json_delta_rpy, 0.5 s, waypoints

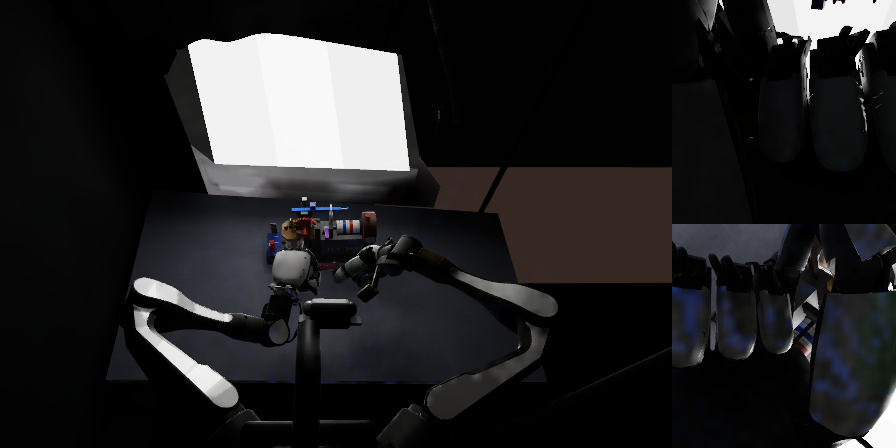R 370 -25 157, -2 97 -23, -47 20 86, 11, tips 30 91 67, 32 54 72, 19 75 5, 35 73 -7, 50 72 -24. L 402 35 146, 40 -82 -41, 87 20 45, 9, tips 38 -95 64, 37 -59 67, 19 -76 8, 34 -73 -5, 46 -74 -24. Camera -130 -3 1137, 57 -1 -82, 0 -100 2

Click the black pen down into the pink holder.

{"right": {"position": {"x": 3.7, "y": 0.1, "z": 2.1}, "rotation": {"roll": 0.7, "pitch": -0.6, "yaw": -1.0}, "grip": 0.00, "thumb": {"thumb_x": 0.0, "thumb_y": 0.4, "thumb_z": 0.1}, "ring": {"ring_x": 0.0, "ring_y": 0.0, "ring_z": -0.1}}, "left": {"position": {"x": -5.7, "y": -5.4, "z": -4.3}, "rotation": {"roll": 0.1, "pitch": 0.5, "yaw": -0.5}, "grip": 0.00, "thumb": {"thumb_x": 0.0, "thumb_y": -0.6, "thumb_z": 0.1}, "index": {"index_x": 0.1, "index_y": 0.8, "index_z": 0.3}, "middle": {"middle_x": 0.1, "middle_y": 0.0, "middle_z": 0.1}}}
